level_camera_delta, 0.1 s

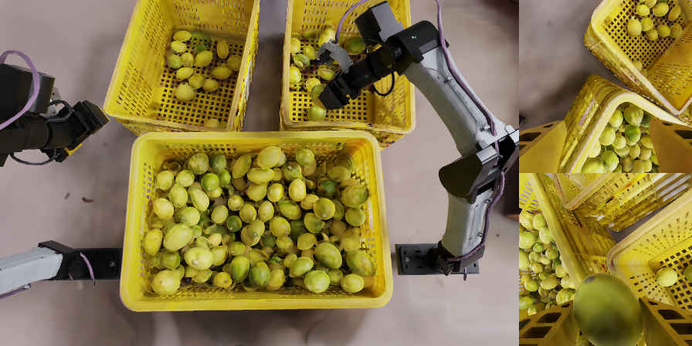R 158 703 342, -64 76 -12, 44 49 75, 48. L -354 647 231, 13 93 34, 79 -30 54, 69. Camera 1070, 1 98 22, 100 -1 0

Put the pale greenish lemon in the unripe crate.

R521511517495498501494 L500500500500500500501
